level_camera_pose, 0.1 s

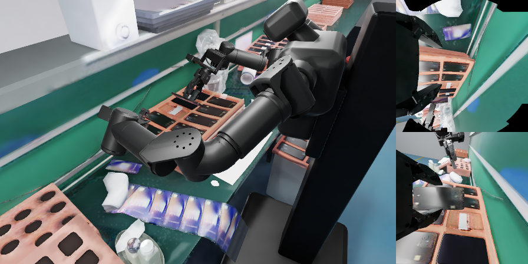R -50 629 1063, -55 70 -46, 30 68 67, 75. L -240 629 826, -7 66 75, 38 -68 63, 108. Camera 839, 0 62 79, 100 0 0
R487657516445570454530568567075 L440657457493566575538432563108

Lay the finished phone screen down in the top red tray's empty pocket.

R484659519449577461536560572034 L433660454487573567538441571108
